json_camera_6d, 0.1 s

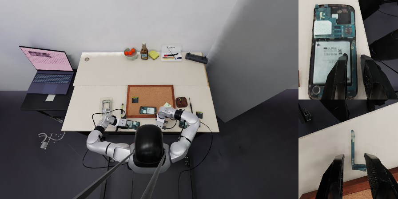R 79 178 975, -5 62 79, -95 -28 15, 27. L -167 208 994, 66 44 61, -17 88 -45, 17. Camera 1002, -1 -44 -90
{"right": {"position": [0.079, 0.178, 0.975], "rotation": [-0.313, 0.738, -0.599, -0.948, -0.277, 0.155], "gripper": 0.027}, "left": {"position": [-0.167, 0.208, 0.994], "rotation": [0.734, -0.187, -0.652, -0.172, 0.879, -0.446], "gripper": 0.017}}

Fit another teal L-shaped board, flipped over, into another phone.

{"right": {"position": [0.079, 0.178, 0.975], "rotation": [-0.314, 0.738, -0.597, -0.948, -0.278, 0.155], "gripper": 0.028}, "left": {"position": [-0.168, 0.208, 0.994], "rotation": [0.735, -0.190, -0.650, -0.168, 0.879, -0.446], "gripper": 0.019}}
